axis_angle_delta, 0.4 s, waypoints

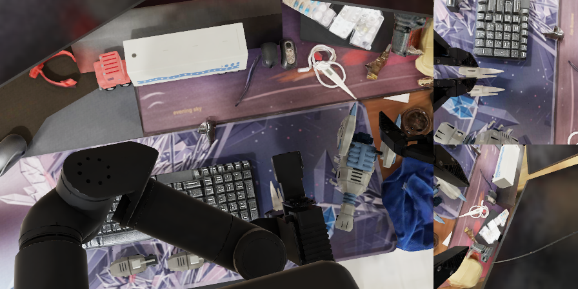R 373 -327 201, 78 24 -58, 29 -96 -1, 108. L 217 -99 37, 20 2 -98, 5 -100 -1, 22. Camera 167 36 1088, 19 -3 -98, -17 -99 0

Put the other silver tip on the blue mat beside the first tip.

left position: 0.6 -0.3 -0.4; rotation: -0.91 -0.38 -0.16 0.2; gripper: 0.0
